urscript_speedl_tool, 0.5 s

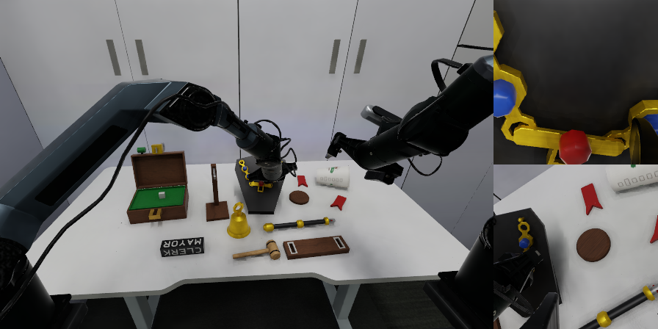R 243 260 477, -9 66 74, 89 40 -24, 100. L 88 402 632, 17 75 64, 96 -26 6, 13. Camera 505, 0 48 88, 100 0 0

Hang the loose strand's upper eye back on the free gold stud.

speedl(in_tool([0.000, 0.000, 0.000, 0.00, 0.00, 0.00]), a=5) # right
rq_move(0) # right
speedl(in_tool([0.001, 0.001, 0.000, 0.00, 0.01, -0.01]), a=5) # left
rq_move(255) # left
